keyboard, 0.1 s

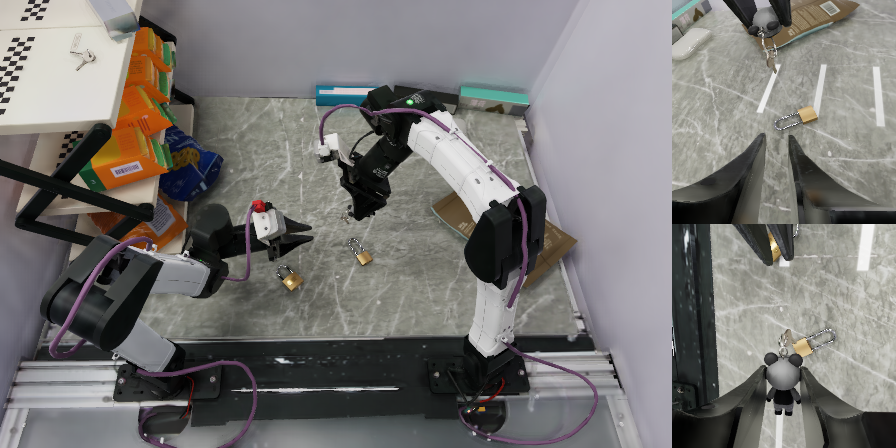R 73 748 490, -56 79 -23, -6 24 97, 29. L -25 797 458, 97 1 26, 25 18 -95, 18. Camera 943, 4 86 52, 100 -4 0

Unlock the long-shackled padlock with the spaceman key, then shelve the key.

R> x10 L> s1 x1
